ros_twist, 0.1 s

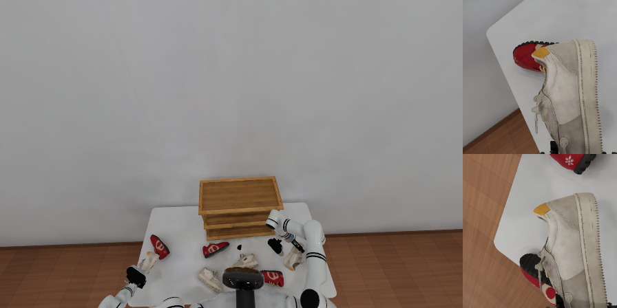R 312 -364 156, -15 -55 -82, 79 43 -44, 43. L 232 528 119, 53 9 -84, -46 -80 -38, 42. Camera -85 46 1366, 70 -4 -72, -6 -100 -1

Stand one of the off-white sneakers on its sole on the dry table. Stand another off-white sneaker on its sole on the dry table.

right_twist: {linear: {x: -0.018, y: -0.058, z: -0.082}, angular: {x: -0.46, y: 0.61, z: 1.20}}
right_gripper: {position: 0.000}
left_twist: {linear: {x: -0.004, y: 0.015, z: -0.049}, angular: {x: 0.77, y: -0.40, z: -1.12}}
left_gripper: {position: 0.000}
